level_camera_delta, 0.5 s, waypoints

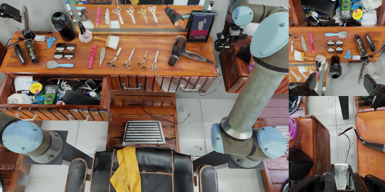R 496 839 735, 16 97 -18, -98 18 7, 25. L -487 502 552, 2 88 48, -100 0 3, 88. Camera 925, 2 90 44, 100 -2 0

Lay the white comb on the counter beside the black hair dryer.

R489394439555469503475
